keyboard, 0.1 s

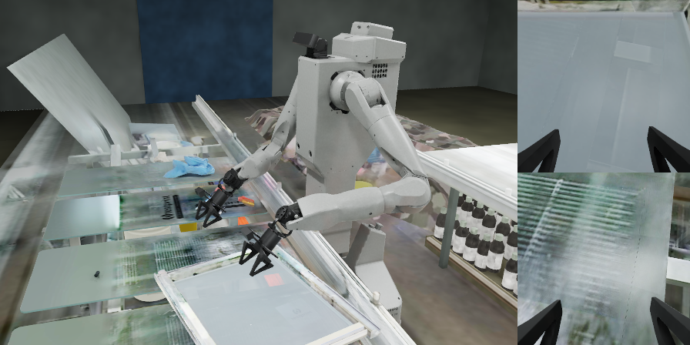R -229 809 1651, -61 71 -35, -49 1 87, 72. L -37 803 1297, -64 70 -32, -47 -2 88, 71. Camera 880, 0 34 94, 100 0 0

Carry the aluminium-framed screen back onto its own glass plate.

R> d4 f2 s14 L> d16 f1 s23
